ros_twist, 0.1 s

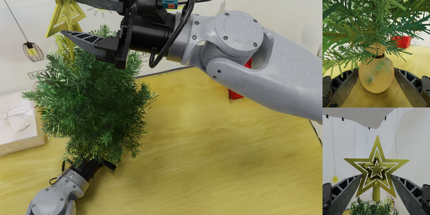R 464 74 501, 36 92 16, 93 -37 1, 64. L 454 85 32, 71 -68 -17, -69 -72 0, 73. Camera 111 22 843, 44 -11 -89, -24 -97 0

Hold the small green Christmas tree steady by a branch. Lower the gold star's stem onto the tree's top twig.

right_twist: {linear: {x: 0.001, y: 0.042, z: -0.085}, angular: {x: 0.00, y: 0.00, z: 0.00}}
right_gripper: {position: 0.052}
left_twist: {linear: {x: 0.000, y: 0.000, z: 0.000}, angular: {x: 0.00, y: 0.00, z: 0.00}}
left_gripper: {position: 0.066}
